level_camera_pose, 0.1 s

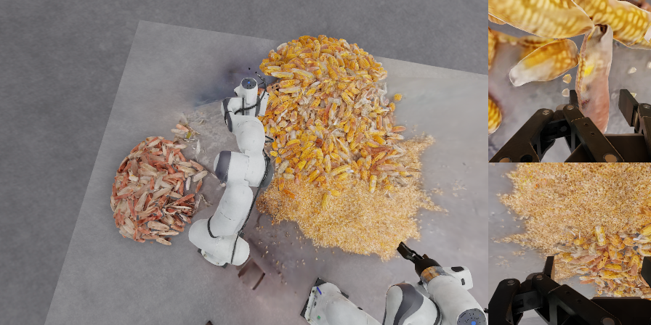R 643 990 -125, 22 89 39, -87 0 49, 88. L 18 1349 585, -1 100 0, -22 0 -98, 47. Camera 1374, 0 98 21, 100 0 0
R661748219522589539413500549088 L504837396499600500478500402047

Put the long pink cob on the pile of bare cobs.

L505839398500600501480501402043
